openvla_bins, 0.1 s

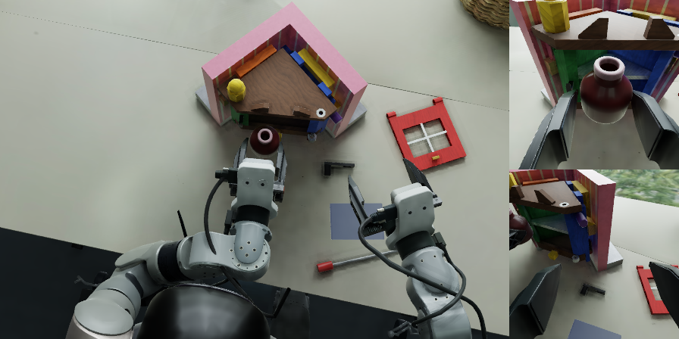R 180 6 790, -28 -82 51, 96 -29 7, 79. L 14 -37 820, 13 -88 46, 99 13 -4, 45. Camera 936, 0 -25 -97

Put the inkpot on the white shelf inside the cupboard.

128 128 128 128 128 128 245 129 127 129 127 126 126 1
